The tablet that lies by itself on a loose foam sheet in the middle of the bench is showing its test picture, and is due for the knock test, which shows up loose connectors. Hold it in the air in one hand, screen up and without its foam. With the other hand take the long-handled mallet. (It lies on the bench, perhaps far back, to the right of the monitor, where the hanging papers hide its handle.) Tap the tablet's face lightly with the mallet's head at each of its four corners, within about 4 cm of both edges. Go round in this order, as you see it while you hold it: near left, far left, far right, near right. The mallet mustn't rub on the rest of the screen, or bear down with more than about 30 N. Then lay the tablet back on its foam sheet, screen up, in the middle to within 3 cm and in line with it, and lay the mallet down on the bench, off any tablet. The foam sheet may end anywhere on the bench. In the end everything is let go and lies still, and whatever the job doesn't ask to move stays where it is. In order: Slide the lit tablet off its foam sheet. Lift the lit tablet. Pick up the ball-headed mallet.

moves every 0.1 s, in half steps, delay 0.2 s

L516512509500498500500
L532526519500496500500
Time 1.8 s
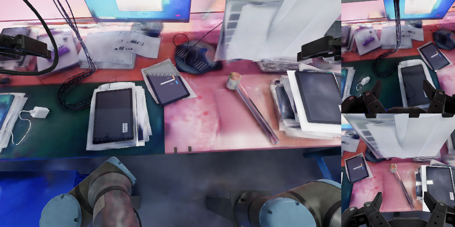C564 R587586330499588547600501501088 L410583333501587550600501496087

L568556538500490500500
L589574553500486500500
L609588563502484499500
L607590565502484499500
L607592565502484499500
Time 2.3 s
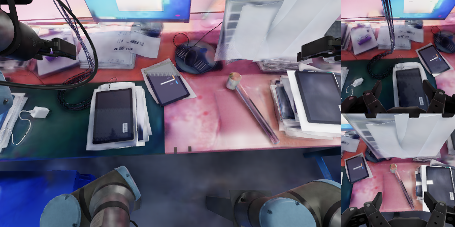C564 R587586330499588547600501501088 L422593340498586551600501502087

L606592566500484500500
L601596566500484500500
L598598569500484500500
L594602569500486500500
L591604573500486500500
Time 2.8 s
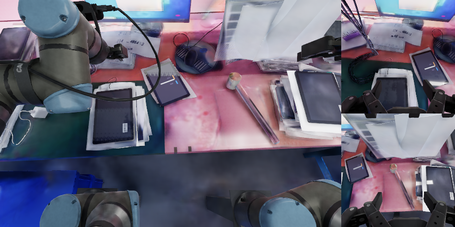C564 R587586330499588547600501501088 L448616357491586551599501516087

L584604576503486501500
L579604579503484501500
L573606581503484501500
L569608583500486500500
L562612583502486499500
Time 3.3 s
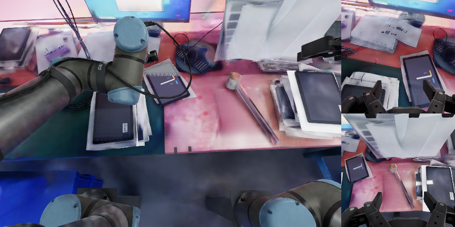C564 R587586330499588547600501501088 L465637372486585550596501526087

L558614584502486499500
L552616586503486501500
L547616586501488502500
L533592569500490500500
L522566550500492500500
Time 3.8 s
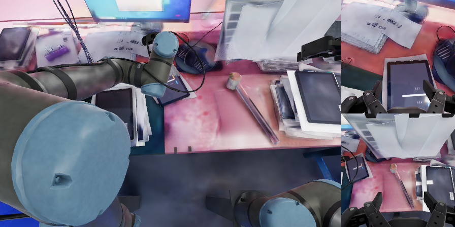C564 R587586330499588547600501501088 L479663391480585549593500537087

L511528524
L505512511
hold
hold
hold
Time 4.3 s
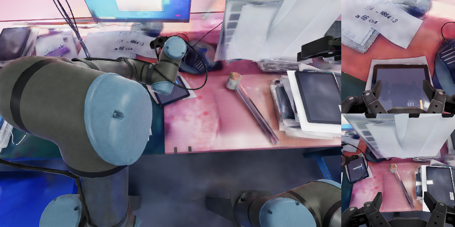C564 R587586330499588547600501501088 L483675399478585548591501541087

R489514495497498499500 L495502513499500498500
R478530493495494496500 L489508527496500498500
R450568481487488492500 L473520560489502495500
R430596473484484487500 L463530581485502493500
R411622462479478483494 L460534583485500493500
R406630458478476481494 L469534565485500493500
R407634452478474479491 L483536536488500496500
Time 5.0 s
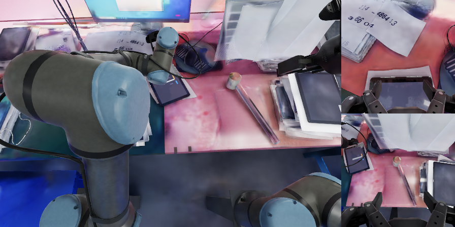C564 R577599326501592539599495509088 L478678410481588543592500540087

R409636449480474478500 L491536518489500495500
R414636442483472475494 L498534501493500497500
R418636437484470472500 L499530498493500497500
R426632427487468467493 L507518485
R431632421491464462500 L510510476
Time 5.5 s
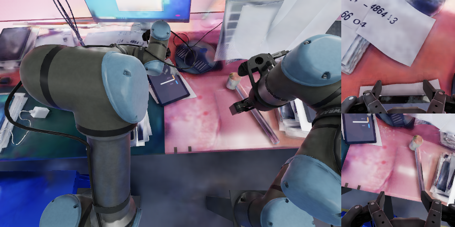C564 R557630315511596525593481532078 L475686416484592535592500540087

R439630415499456457490 L517502464
R443630413506450452494 L518498459
R449616416519442453489 L531500442500504500500
R452602424527440455494 L539500430500508500500
R451572436537434462490 L545500421500510500500
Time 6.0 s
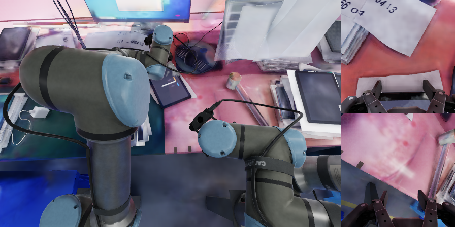C564 R541662294535588533563452561066 L478687409485593534592500540087

R447554444543434468494 L544500419499510498500
R437530447545432481491 L543500417499510498500
R432520447545434488495 L543500417500510500500
R425504444543434495491 L540500417500510500500
R423500444542436498495 L539500415500510500500
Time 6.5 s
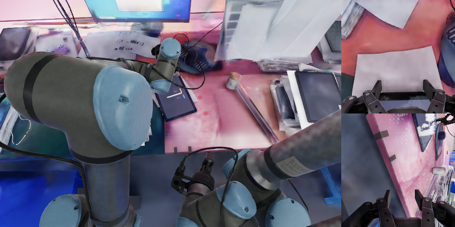C564 R530674282527565571519424562054 L487687393488593535594500533087

R437496454533450502493 L536500415500510500500
R455496466524464503500 L538500413500510500500
R479496483511484502500 L529500426500508500500
R491498494504492499500 L526500439500508500500
L513500467
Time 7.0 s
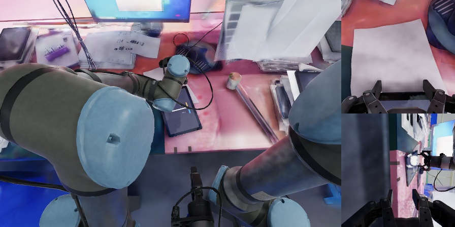C564 R515673272493542590497409542045 L496687373491593536597500525087

L506500484
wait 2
L497502499
L498504501
L504504488
L511504473500502500500
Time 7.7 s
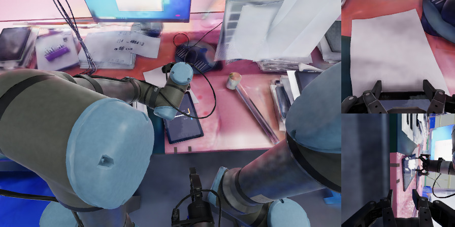C564 R516673272492542590496409542045 L498687369491593537597500523087

L517502457498506501500
L519500450500508500500
L520500445500508500500
L519502443
L519500446500506500500
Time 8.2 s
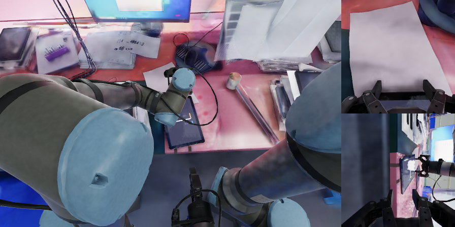C564 R515673272492542590496409542045 L500688361492593537598500520087

L519500446500506500500
L519500446500508500500
L518500444499506498500
L515500451500506500500
L514500457
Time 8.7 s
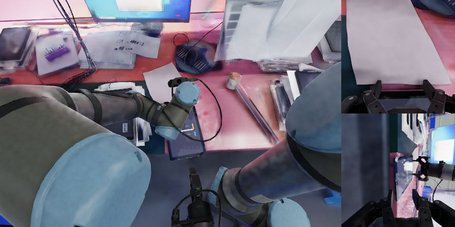C564 R515673272492542590496409542045 L504688349494593537599500515087

L509500474
L504500488
hold
hold
R498510501511500502500 L501480504
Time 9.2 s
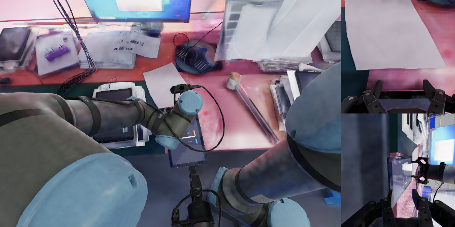C564 R515673272492542590496409542045 L506688342495593537599500513087

R499520503521498502500 L504460509
R499536506537496504500 L527414522500496500500
R500542507544494504500 L550386531503492501500
R501546512549494505500 L598394530504486499494
R499544513548494506500 L630428523506484501494
R496534529535496505500 L657460516506482501490
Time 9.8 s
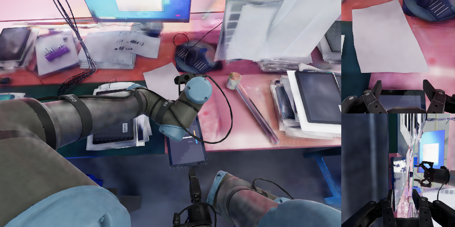C564 R515681273488517598498401516045 L514670346493592538598501517087

R493524543522498504500 L660472514506484501495
R494512555508500502492 L662480510506484501491
R494506555503500501492 L662480510506484501494
R496502551500500500489 L662480510506482501490
R496502547 L662480510506482501494
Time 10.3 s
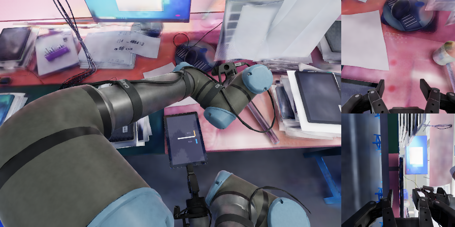C564 R514686280486499599500400499041 L546664349487591540596500529075

R499500527502500499463 L658502511504486502492
R501498512500500500466 L649524509503488501500
R501498502500500500466 L607542507501494502500
R501500502500502500482 L568544504
R500500500500502500490 L526530502
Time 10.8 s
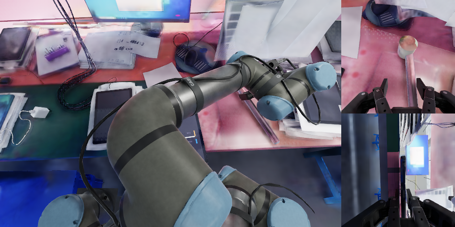C564 R513686287486500599500400500010 L584665351482589541591500541064

R500500500500500500490 L513512501
R501498502500500500490
hold
hold
hold
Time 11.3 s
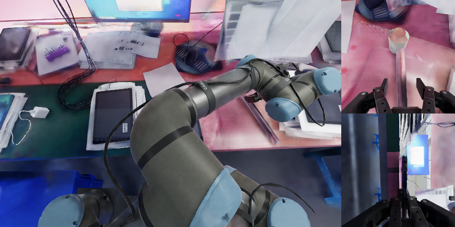C564 R513686287486500599500400500010 L587668351481589541591501540064

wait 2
L496520508
L493540515500498500500
L489558522
L485566525
L487556523
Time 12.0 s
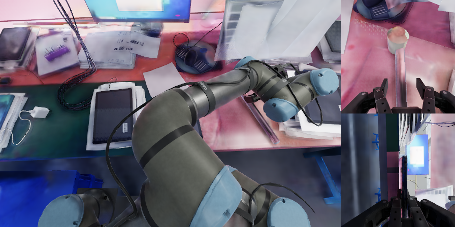C564 R513686287486499599500400499010 L587672353481589541591500541064

L490544517500498500500
L494524509500498500460
L495514503500498500460
L496504501500500500460
L497502499500500500460
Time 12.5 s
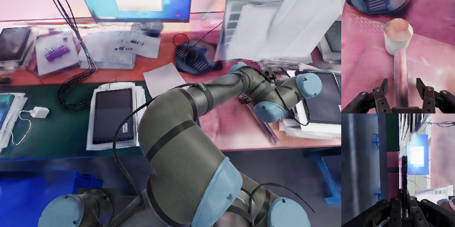C564 R513686287486499599500400499010 L585681357481589541591500542048

L497502499500500500468
L497502499498500501471
L497502499498500501471
L497502499498500501471
hold
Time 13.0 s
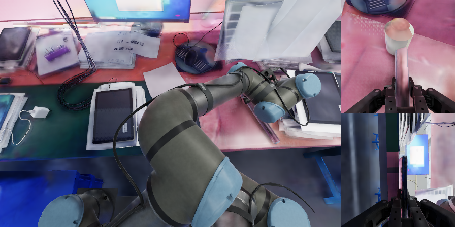C564 R513686287486499599500400499010 L585682357480589541591500542029

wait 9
L493486490
L486470480
L467436467500502500490
L454412458501504497490
L425396464499514498490
L405394475497522499490
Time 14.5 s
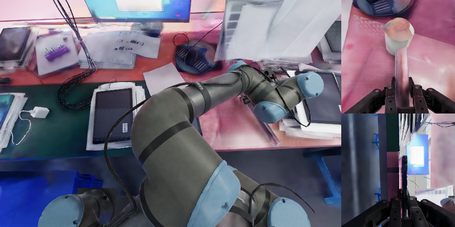C564 R513686287486499599500400499010 L581675353480589541591501541029

L383392488497528502490
L379394491498530501490
R500484500 L373400492497536502490
R498466501 L372404491497542502490
R500434514500502500490 L368412489495552503490
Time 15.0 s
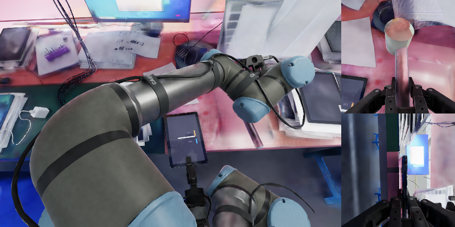C564 R513686287486499599500400499010 L557652348487590542597503524029

R501414526503504501490 L367416487494560502490
R505406550503510501490 L368430484491570504490
R507412563503514501490 L372438483492574506490
R510420578503516501490 L380450481492576506490
R511424580503516501490 L385456477493576505490
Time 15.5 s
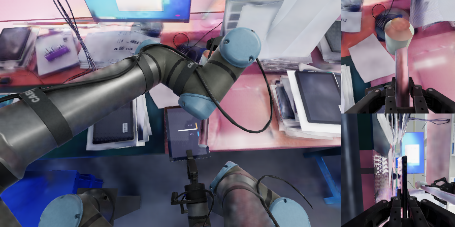C564 R513670293490498600500400498011 L527634345503592538597506478029

R511442565503514501490 L390466467491576504490
R508458548502512499490 L393472457492576506490
R503480522 L399482441492576506490
R501492509 L401488427492578506490
L407502406491578504490
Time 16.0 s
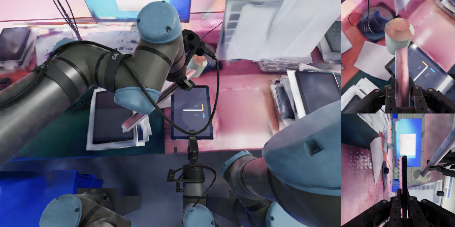C564 R516656307501496600500400496011 L502626338518595525567506426029

L410510394491580504490
L423522381492574506490
L432526379492570506490
L453522406495550503490
L466516436497534502490
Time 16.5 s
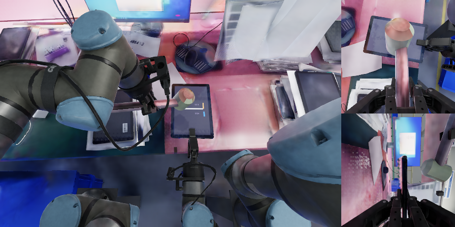C564 R516655308502496600499400496011 L481628315523597504512501401029

L486506473500514500490
L494504487500506500490
hold
hold
hold
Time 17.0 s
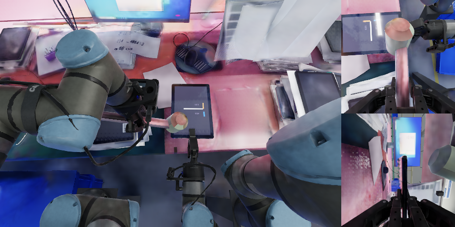C564 R516656308502496600499400496011 L476630305522597497492499400029

hold
L501518502
L501536502499502498490
L500556500
L500560500
L500558500
L501550502
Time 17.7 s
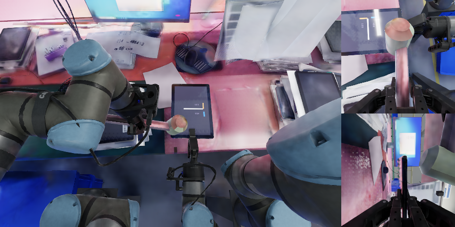C564 R516656308502496600499400496011 L476638304523597496491498400029

L501500502
L501456504
L501438562499500503490
L504458619501500504490
L504480665502500506490
